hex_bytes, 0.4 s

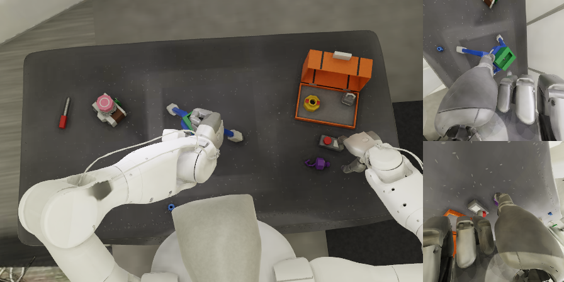R 401 1476 319, -5 99 -11, -1 -11 -99, 52, tips -53 -67 198, -50 -127 197, -23 -77 97, -4 -81 91, 15 -88 82. L -39 1276 363, -43 72 54, 80 3 59, 56, tips -50 66 200, -48 132 199, -21 75 100, -1 76 94, 18 83 84. Camera 1538, 0 97 24, 100 0 0

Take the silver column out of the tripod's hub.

8008008008008008007178008008008008008008008008008008008008008008007FA7FB8778097F080C690800800800800800800800800800800800800800800800
